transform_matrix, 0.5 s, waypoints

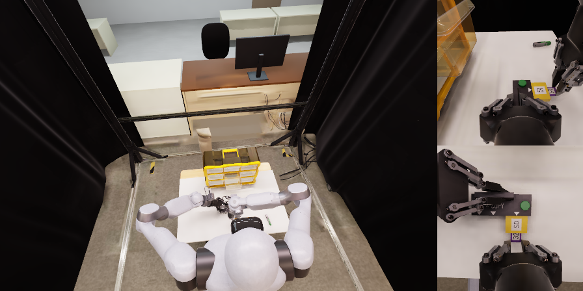R 325 -32 37, 3 0 -100, 5 -100 0, 23. L 421 -10 45, 1 -76 -65, -100 -2 0, 13. Camera -80 74 1383, 63 -3 -78, -9 -100 -3
right matrix: 0.998 0.048 0.026 0.325 0.048 -0.999 0.002 -0.032 0.026 -0.001 -1.000 0.037; gripper: 0.023
left matrix: 0.017 -1.000 0.013 0.421 -0.645 -0.021 -0.764 -0.010 0.764 0.004 -0.645 0.045; gripper: 0.013

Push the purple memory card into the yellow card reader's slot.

right matrix: 0.999 0.045 0.030 0.337 0.045 -0.999 0.002 -0.032 0.030 0.000 -1.000 0.038; gripper: 0.019
left matrix: 0.017 -1.000 0.014 0.421 -0.645 -0.021 -0.764 -0.010 0.764 0.004 -0.645 0.045; gripper: 0.002
